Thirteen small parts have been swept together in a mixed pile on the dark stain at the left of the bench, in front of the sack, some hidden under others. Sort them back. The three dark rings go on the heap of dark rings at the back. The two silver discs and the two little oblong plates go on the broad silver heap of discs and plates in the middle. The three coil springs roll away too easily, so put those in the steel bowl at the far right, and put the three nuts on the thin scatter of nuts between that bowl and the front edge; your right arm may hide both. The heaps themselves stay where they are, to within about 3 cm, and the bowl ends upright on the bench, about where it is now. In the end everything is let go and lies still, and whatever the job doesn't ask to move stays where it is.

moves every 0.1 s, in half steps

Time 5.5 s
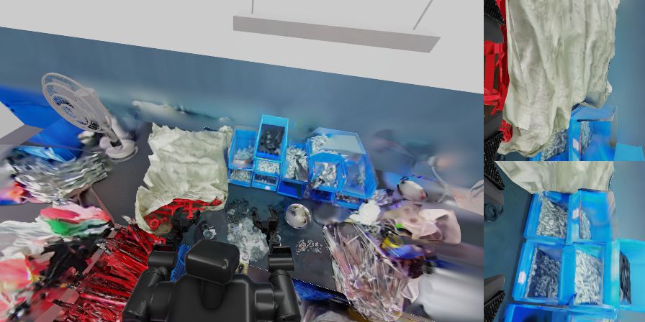C549 R544764386486525596599502514082e556759242 L435764387518525595598498482083e420759243

R511502494493496497500 L507506493490502503500
R524504486487494494500 L514512484482502505500
R549502479476490487495e587486528 L528514472469504509495
R564504468465484483495e612478548 L539524462455508513495e468510582
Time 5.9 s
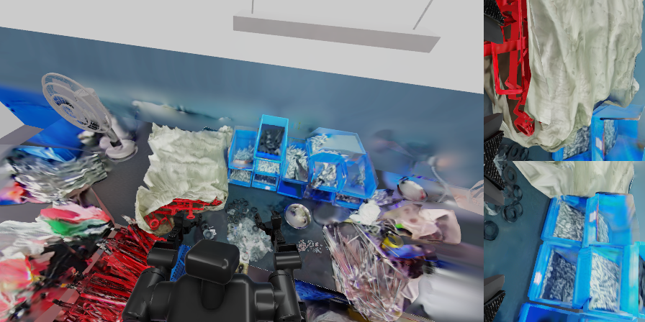C549 R550767382480540589598500521081e566757245 L439770381517545588598499481081e419760248

R588498467462482475491 L546516459452510515491e486514625
R587498463458480476493 L544518457456510517493
R560492483478490485495 L534500481473506508495
R558494483478490485494 L526518470460506514494e417464636
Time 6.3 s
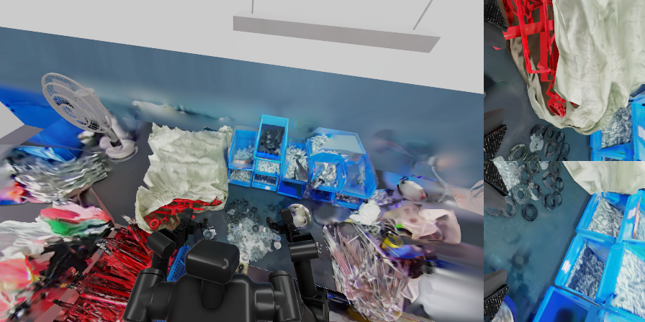C549 R563768375477563574594494534073e587748258 L447775375517565574597501477073e413760268

R565514462459480482495 L531526453442508519495e383432663
R596504464456480476492 L543532433425512523492e327370694
R591506462456482478493 L538544414407512528494e311314724
R589512457454480476491 L516568392388506539491e338278740
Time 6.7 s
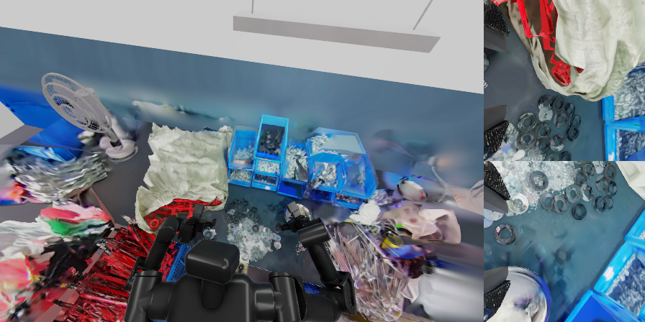C549 R579770366479586546586494551066e607727268 L465774372526575560593496464066e400751287

R591514456452480477494 L480594380374500553494e392268736
R579514462459482480493 L439614390378492563492e449296702
R570514465465486481495e528382536 L416616411390488565495e502336663
R547510475476490487500e512428527 L415602448427486553500e514390605
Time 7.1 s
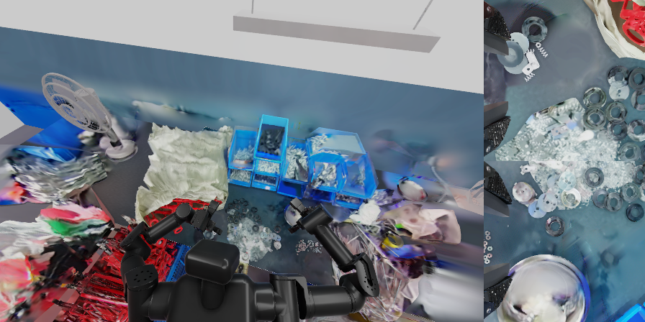C549 R593772358487597519578499562059e617702276 L468789355510599509592494462058e392729314

R534506485485494492500 L440582481465490534500e514440553
R513504494491498497500 L476540500494498511500
L498510498
hold
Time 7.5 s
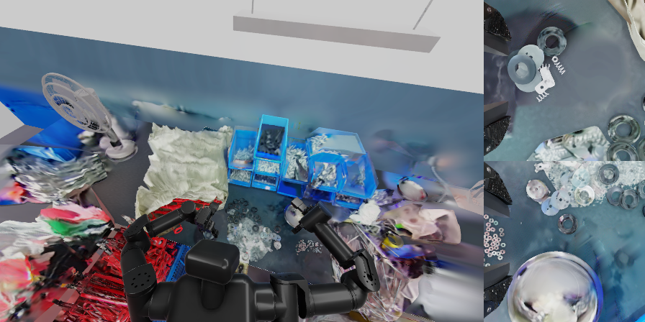C549 R596773357489599513577500563058e617699278 L462797354500600500594500465058e394722319

hold
hold
L491522507
L484544513
L483554509
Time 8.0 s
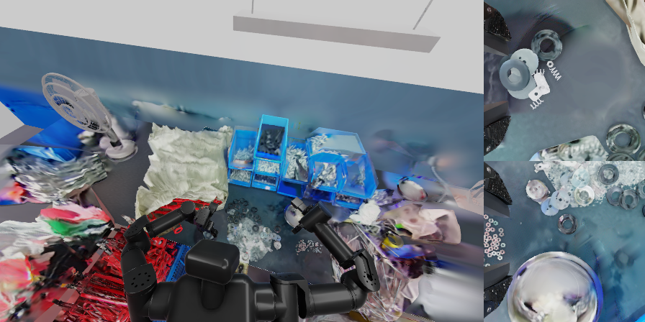C549 R596773357489599513578500563058e617699278 L460802356500600501594500465058e394723319

L490552501e505496507
L496538499e503490510
L492524501
L498510502500500502495
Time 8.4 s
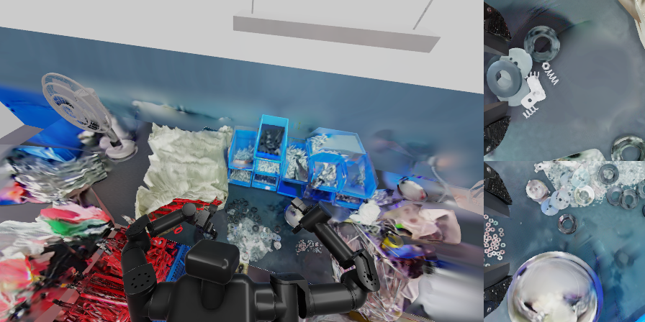C549 R596773357489599513578500563058e617699278 L459808356500600501594500465057e395722320

L502502498498500500495
L502498498498500500482
L500496500500500500484
L500498498500500500488e497486507
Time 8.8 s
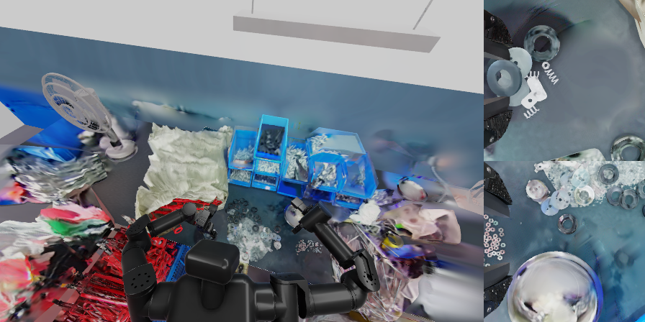C549 R596773357489599513578500563058e617699278 L460808356500600500594500465046e395722320

L500498498500500500494e497484509
L496482501500500502494
L500466500500500500494
L500452502500500500504
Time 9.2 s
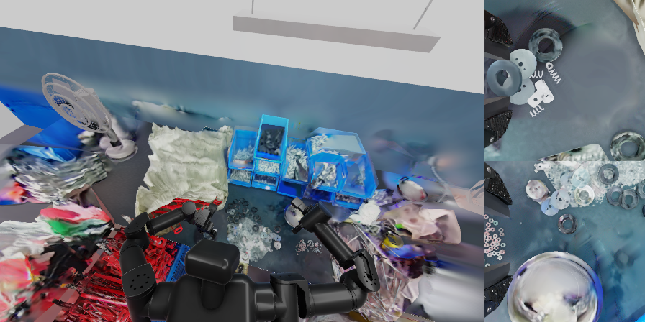C549 R596773357489599513578500563058e617699278 L459804356500600500594500465046e393719321

L500446502
L503464504
L501488504e495482507
Le497486505
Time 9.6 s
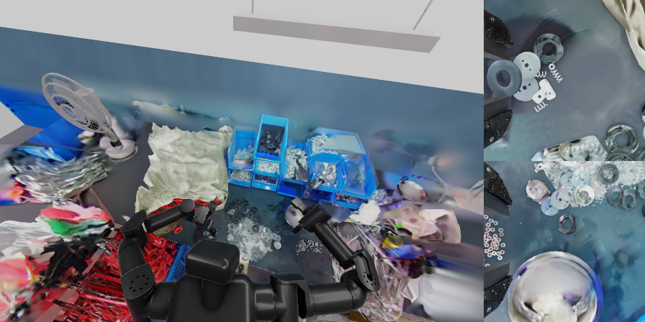C549 R596773357489599513578500563058e617699278 L460798356500600500594500465046e392716322

hold
hold
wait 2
L520500511504500497500
L538500525507500495500
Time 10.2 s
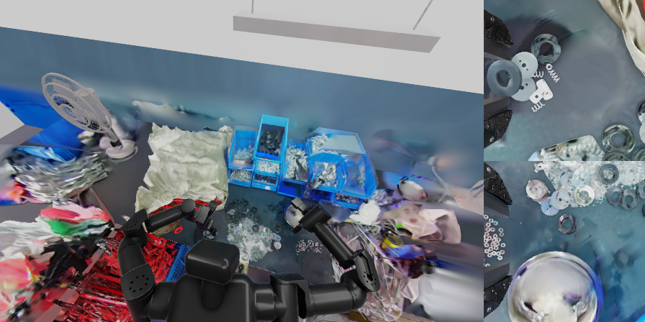C549 R596773357489599513578500563058e617699278 L462798358501600502594500465046e394715323

L576498547513498490500
L598498564518498487500
L616498574520498485500
L619498577522498485500
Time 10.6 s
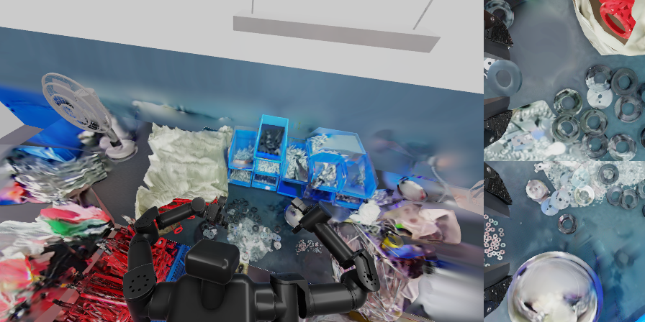C549 R596773357489599513578500563058e617699278 L481798371510598515594496466046e405717328

L621498579522498485500
L623498579522498485500
L621496579522498485500
L619496579522498485500
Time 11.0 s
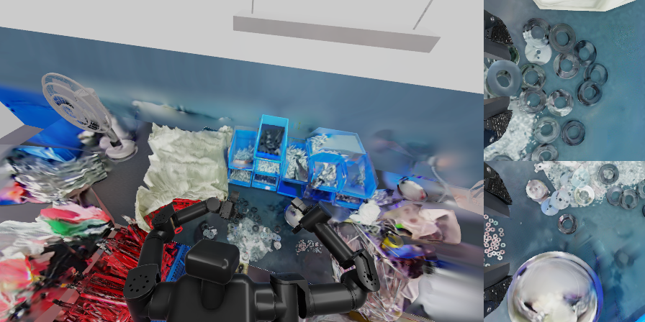C549 R596773357489599513578500563058e617699278 L506797388521593530594490467046e422719332

L594512563519498489500
L570530546513498492500
L534542523506498497500
L511544506
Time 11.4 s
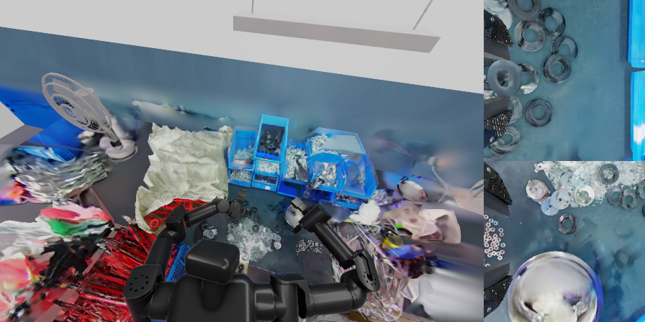C549 R596773357489599513578500563058e617699278 L519802396525589538594488467046e434720332

L502528500500500502514
L502510500500500500513
L502502500500502500511
L500502500500500500505
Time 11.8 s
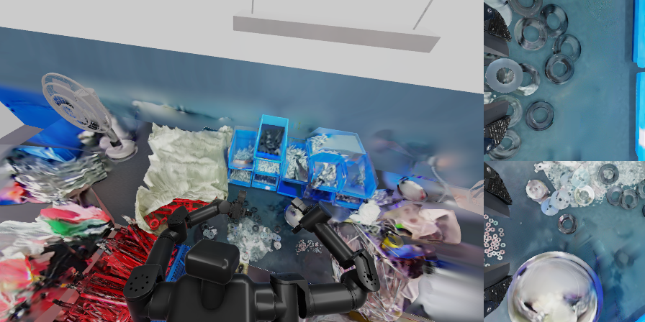C549 R596773357489599513578500563058e617699278 L519805396525589538594488467057e436721331

hold
hold
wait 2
L493478495494500501500
L486454490488498502500
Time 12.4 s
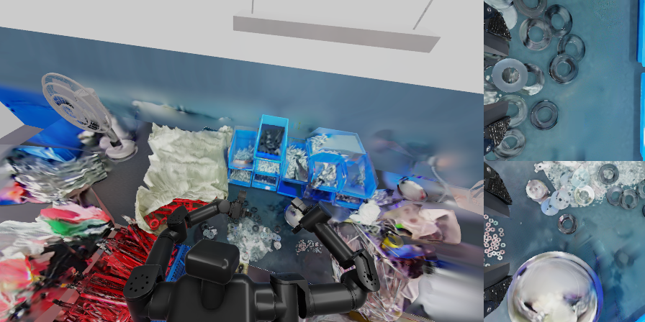C549 R596773357489599513578500563058e617699278 L518803394524591535594488467058e434720332

L446448478484496502500
L407460457480496503500
L378482443477496505500
L379492437476496504500
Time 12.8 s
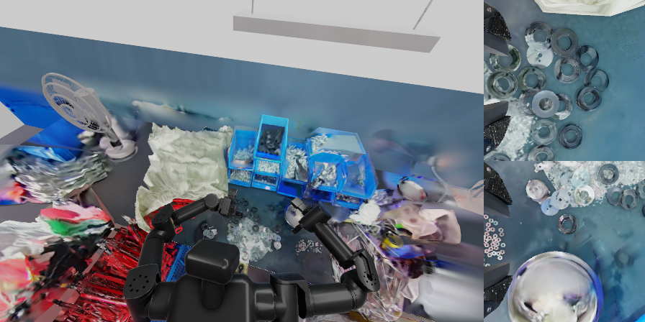C549 R596773357489599513578500563058e617699278 L499796385520596521595486472058e418718331

L379496433476496504500
L375496434476494504500e405514461
L377494433476494504500e411510459
L379496431476494504500
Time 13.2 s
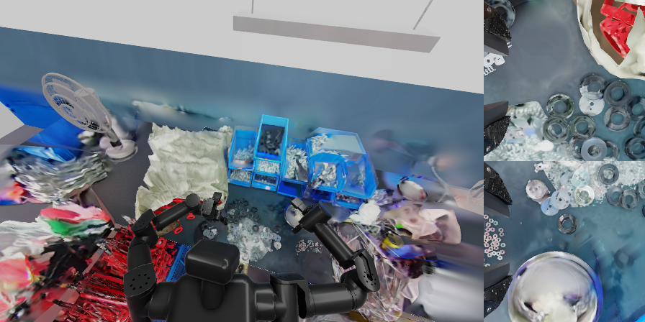C549 R596773357489599513578500563058e617699278 L474796370517598505596485478058e400720324

L383498436479496505500
L388502440480496503500
L423520459486496502500
L454536475490498503500
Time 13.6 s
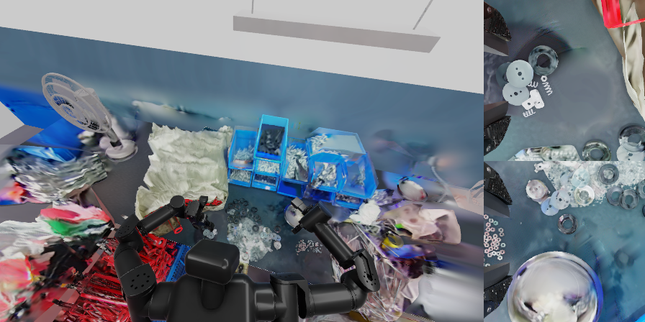C549 R596773357489599513578500563058e617699278 L456798361515599494597484482058e388718318

L484524486
L493510495
L500500500
hold
L503520506
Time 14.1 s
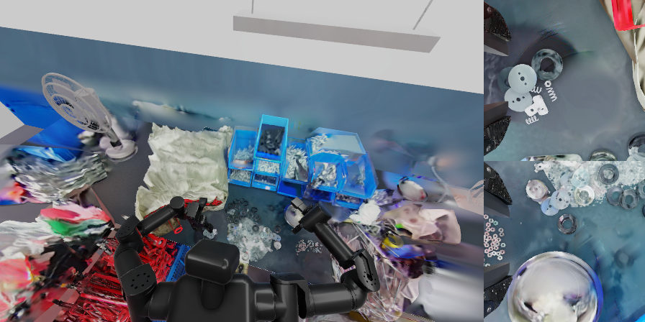C549 R596773357489599513578500563058e617699278 L455800360514599492597485482058e388719317

L507538509
L509546503502500500500
L506544497
L504532497
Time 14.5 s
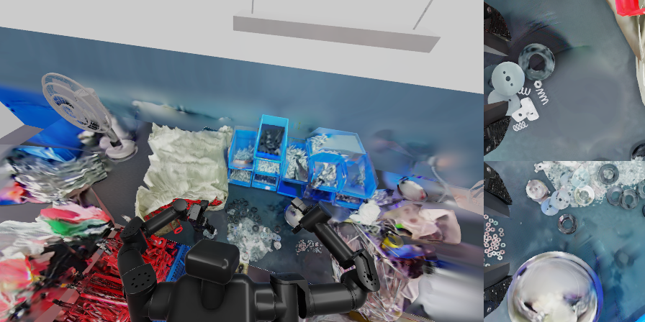C549 R596773357489599513578500563058e617699278 L456809360515599493597484482058e391722318

L502518500
L500506500500500500491
L498500500498500502491
L498498500498500502480
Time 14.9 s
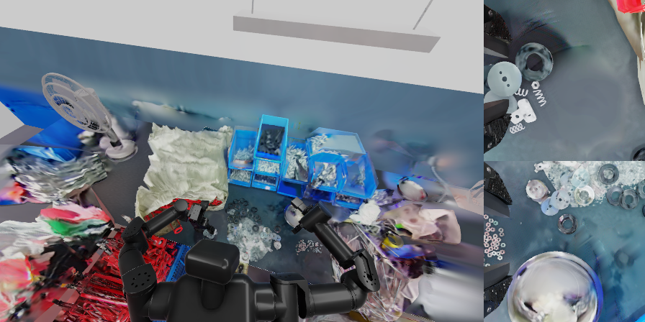C549 R596773357489599513578500563058e617699278 L456810361514599493597485482051e392722318

L500498500500500500483
L500500498500500500488
L499502496500500500494
L497486496500500500495
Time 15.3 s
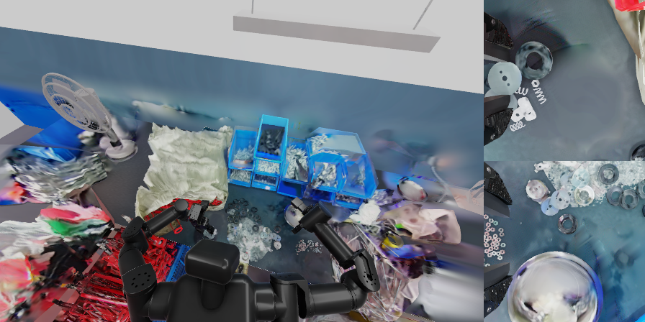C549 R596773357489599513578500563058e617699278 L456809360514599493597485482041e391722318

L498468498
L498452502
L501442506502498500506
L501462508
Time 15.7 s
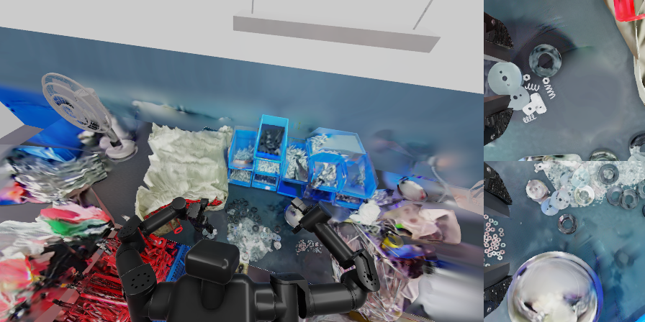C549 R596773357489599513578500563058e617699278 L456801359514599492597485482041e389720318

L501484508
L499496504
L499496504
L499496504
L499496504
L501496504
hold
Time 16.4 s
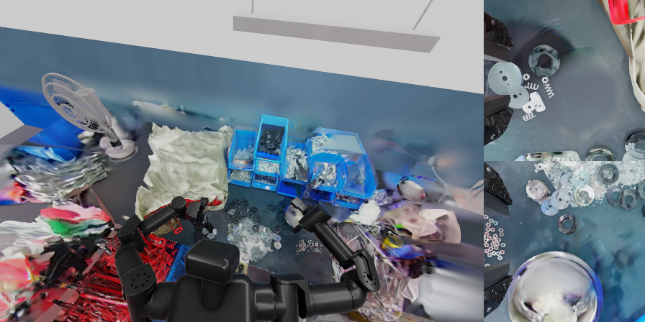C549 R596773357489599513578500563058e617699278 L456800360514599493597485482041e389719318

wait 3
L522500501
L544500499502500502500
L589498497504498501500
L617500495507496503500
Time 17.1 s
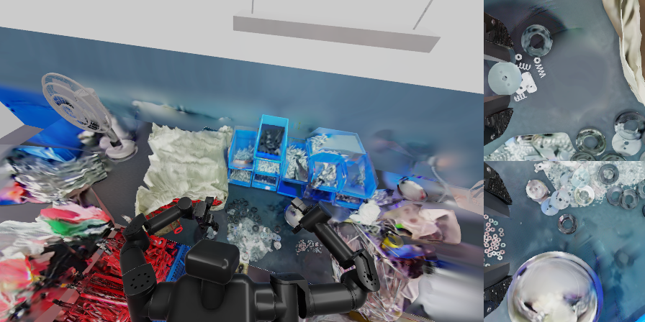C549 R596773357489599513578500563058e617699278 L468799362512599497598487485041e396721321

L640500489507498503500
L642502489507498503500
L646502490507496503500e602506535
L642502491507496505500e610496534
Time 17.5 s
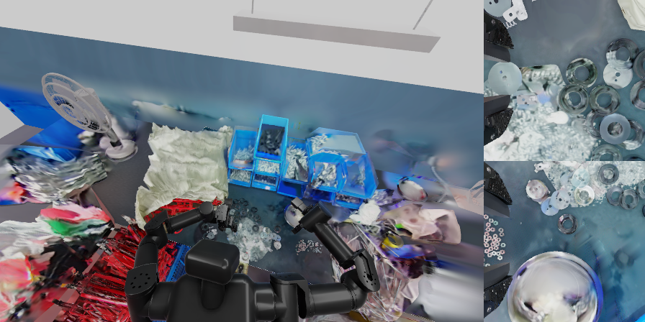C549 R596773357489599513578500563058e617699278 L497799361510599502599490488041e415725327

L635502496509498505500
L629506497509496505500
L590528497505496503500
L560544495502500502500e565492502
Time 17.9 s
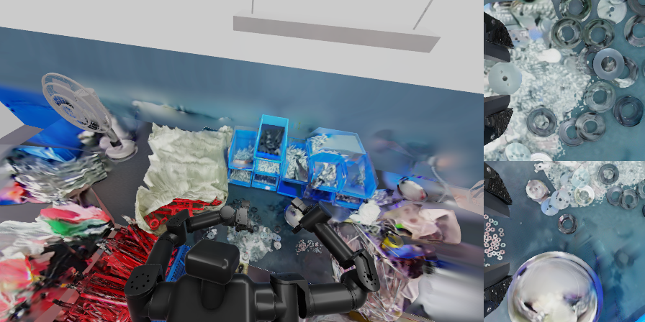C549 R596773357489599513578500563058e617699278 L520801360509599507599492490041e435724329

L520554499e535492501
L504546499
L496526501500500502515
L497512496500500502515
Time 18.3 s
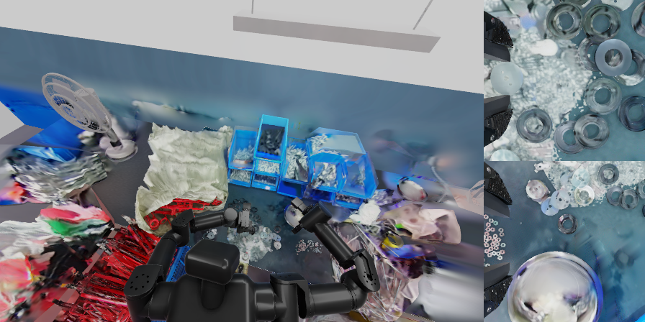C549 R596773357489599513578500563058e617699278 L521808361508599508599493490047e439724329

L501504494500500502512
L499504494500500502505
L499504496
L499506496
